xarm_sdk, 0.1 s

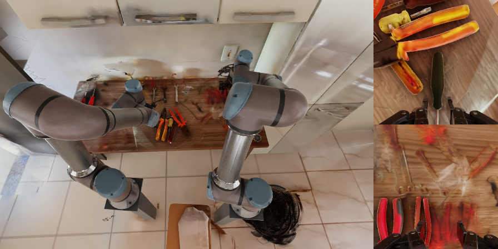R 626 -222 102, 10 12 -99, -10 99 11, 57. L 429 273 35, 0 1 -100, -90 44 0, 31. Camera -188 -22 1047, 51 3 -86, 6 -100 0
right.set_servo_cartesian([626.1, -221.7, 102.1, 173.6, 6.6, -174.8])
right.set_gripper_position(549)
left.set_servo_cartesian([429.4, 272.9, 35.2, 179.8, 0.3, -116.0])
left.set_gripper_position(301)

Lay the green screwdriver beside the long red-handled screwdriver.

right.set_servo_cartesian([560.8, -178.9, 178.7, 164.4, 1.4, -174.5])
right.set_gripper_position(544)
left.set_servo_cartesian([429.2, 273.2, 18.9, 179.7, 0.3, -116.0])
left.set_gripper_position(300)
